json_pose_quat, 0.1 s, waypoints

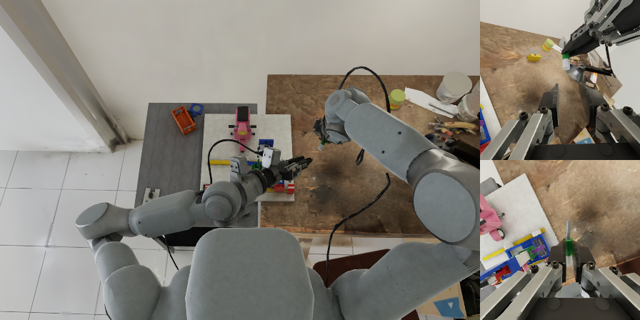R 471 -226 290, 23 -5 -97, -44 -89 -6, 11. L 408 -168 291, 51 -78 -37, -47 -61 64, 25. Camera -7 4 1229, 40 2 -91, 1 -100 -1
{"right": {"position": [0.471, -0.226, 0.290], "rotation": [0.004, -0.966, 0.230, -0.117], "gripper": 0.011}, "left": {"position": [0.408, -0.168, 0.291], "rotation": [0.431, 0.822, -0.096, 0.360], "gripper": 0.025}}

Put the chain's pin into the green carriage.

{"right": {"position": [0.470, -0.221, 0.293], "rotation": [0.006, -0.966, 0.229, -0.118], "gripper": 0.000}, "left": {"position": [0.409, -0.168, 0.290], "rotation": [0.429, 0.822, -0.096, 0.360], "gripper": 0.026}}
